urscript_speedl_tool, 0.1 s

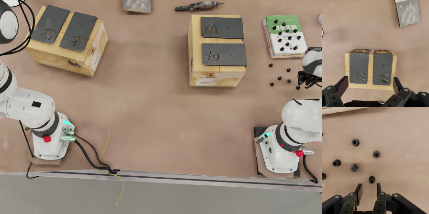R 714 1142 525, 0 100 -2, 100 0 -5, 32. L -394 721 863, -1 100 -6, 97 -1 -23, 88. Camera 1205, 1 94 33, 100 -1 0

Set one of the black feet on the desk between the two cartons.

speedl(in_tool([-0.005, 0.005, 0.020, 0.00, 0.01, -0.02]), a=5) # right
rq_move(160) # right
speedl(in_tool([0.000, 0.000, 0.000, 0.00, 0.00, 0.00]), a=5) # left
rq_move(0) # left
